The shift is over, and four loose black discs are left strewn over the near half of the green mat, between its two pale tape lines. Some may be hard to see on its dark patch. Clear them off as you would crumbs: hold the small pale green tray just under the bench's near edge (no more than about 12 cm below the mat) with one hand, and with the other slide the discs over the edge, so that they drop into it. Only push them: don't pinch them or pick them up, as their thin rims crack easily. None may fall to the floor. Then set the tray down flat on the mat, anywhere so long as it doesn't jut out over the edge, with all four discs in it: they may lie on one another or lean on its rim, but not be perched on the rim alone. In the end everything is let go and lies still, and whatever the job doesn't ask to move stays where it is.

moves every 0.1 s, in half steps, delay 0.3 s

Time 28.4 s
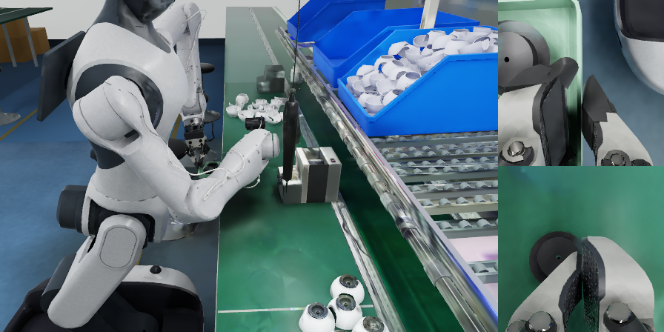C528 R510662574504553584600492500000e465634453 L451675569515575435401516496002e437552637

R512498503
R510500502
R505500502
hold
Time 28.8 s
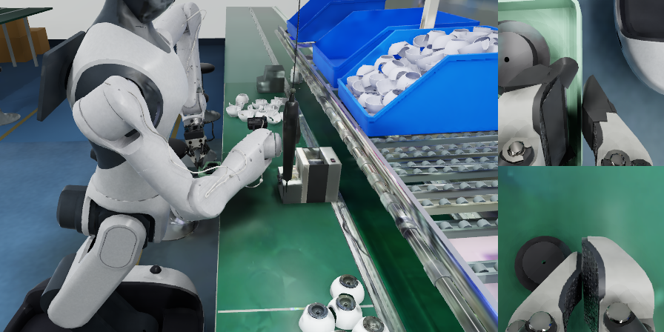C528 R512662574505553585600491500000e466633454 L451675569515575435401516496002e437552637

hold
hold
R502514519
R501530539
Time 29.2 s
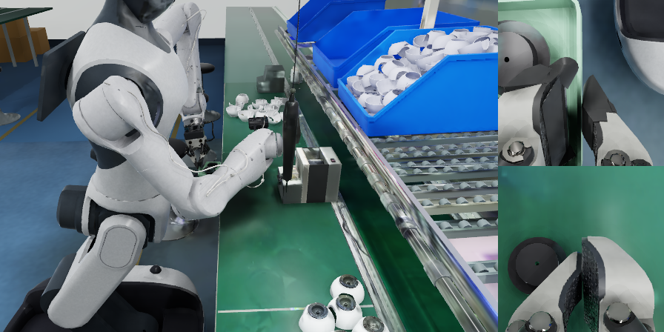C528 R512662575505553585600491500000e466632455 L451675569515575435401516496002e437552637

R493532535499500503500
R490524522499500507500
R473512509499500513500
R456504504500500520500
R437500501501500513500
